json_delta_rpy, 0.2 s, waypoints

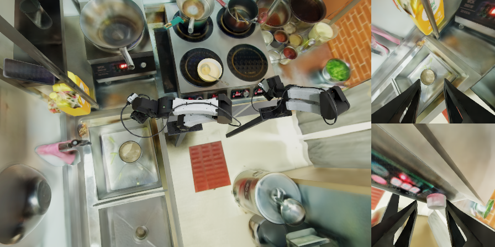R 160 -318 302, 39 -29 -87, 51 -72 47, 53. L 74 561 491, 21 63 -74, 72 -62 -32, 45. Camera -212 437 1382, 21 -14 -97, -18 -98 10

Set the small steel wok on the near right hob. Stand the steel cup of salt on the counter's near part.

{"right": {"position": {"x": -4.0, "y": -5.1, "z": 8.2}, "rotation": {"roll": -2.0, "pitch": 0.1, "yaw": -1.1}, "grip": 0.55}, "left": {"position": {"x": 27.2, "y": -19.5, "z": -2.9}, "rotation": {"roll": 4.9, "pitch": 0.8, "yaw": -6.9}, "grip": 0.49}}
